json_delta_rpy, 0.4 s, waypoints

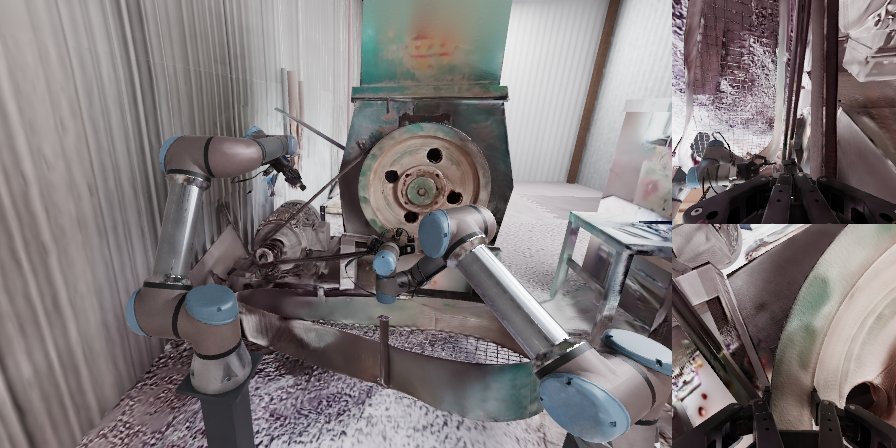R 693 20 648, 99 -12 -8, 2 -38 92, 43. L 727 430 841, 6 -67 -74, 100 1 7, 0. Camera -612 29 1160, 93 18 -33, 19 -98 0

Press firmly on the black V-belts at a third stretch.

{"right": {"position": {"x": -28.4, "y": 1.1, "z": 0.8}, "rotation": {"roll": 0.3, "pitch": 1.6, "yaw": 0.7}, "grip": 0.99}, "left": {"position": {"x": -72.0, "y": 23.7, "z": 25.9}, "rotation": {"roll": -0.1, "pitch": 0.0, "yaw": 0.1}}}
